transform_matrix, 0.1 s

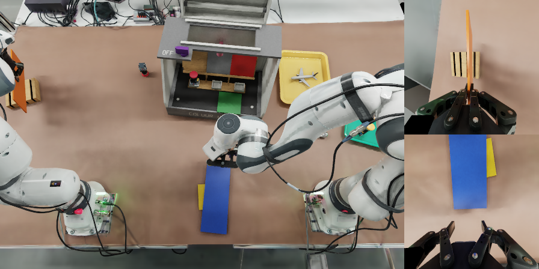R 180 -60 59, 0 0 -100, 11 99 0, 70. L 514 887 168, -11 23 -97, 32 -91 -25, 5. Camera -88 16 1042, 35 1 -94, 0 -100 -1
right matrix: -0.994 0.106 0.003 0.180 0.106 0.994 -0.003 -0.060 -0.003 -0.003 -1.000 0.059; gripper: 0.070
left matrix: 0.942 0.317 -0.108 0.514 0.334 -0.914 0.229 0.887 -0.026 -0.252 -0.967 0.168; gripper: 0.005

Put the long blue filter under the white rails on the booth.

right matrix: -0.994 0.109 0.002 0.181 0.109 0.994 -0.003 -0.057 -0.002 -0.002 -1.000 0.057
left matrix: 0.946 0.315 -0.078 0.539 0.324 -0.921 0.215 0.891 -0.004 -0.228 -0.974 0.163; gripper: 0.000
